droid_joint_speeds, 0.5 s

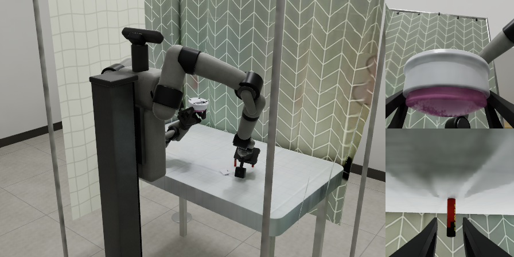R joints -64 49 -110 -91 -90 21 -23, 438 -206 37, 73 12 -67, -17 98 -1, 28. L joints -5 43 -53 -106 75 -48 -79, 318 3 270, -4 -65 76, -100 8 2, 79. Camera -1063 -1126 824, 72 60 -34, 64 -77 0

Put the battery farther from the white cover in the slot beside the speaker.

[0.00, 0.00, 0.00, 0.00, -0.01, 0.00, 0.02, 0.95, 0.00, 0.00, 0.00, 0.00, 0.00, 0.00, 0.00, 0.26]
